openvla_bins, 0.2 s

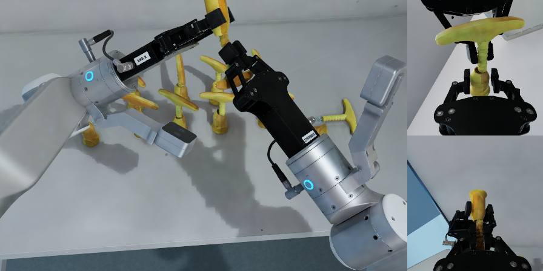R 35 -95 616, -59 -80 12, 56 -30 77, 10. L 15 -134 616, 84 -38 -39, 31 -25 92, 29. Camera 870, 1 -52 -85

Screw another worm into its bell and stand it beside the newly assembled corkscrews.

129 127 129 122 102 123 0 128 128 128 128 128 128 0
